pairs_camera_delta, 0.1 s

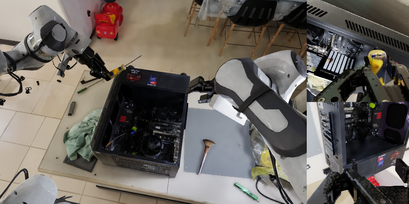R 152 -27 740, -51 17 84, -82 -39 -42, 64. L -200 -115 886, 53 53 66, -15 -71 69, 30. Camera 966, 0 -52 -85

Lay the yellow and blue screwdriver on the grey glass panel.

R: position x=-19 y=-12 z=+14 rotation rx=-0.7 ry=-3.6 rz=+1.0 grip=-1 | L: position x=+23 y=+5 z=-7 rotation rx=-5.1 ry=-2.1 rz=-7.6 grip=-30
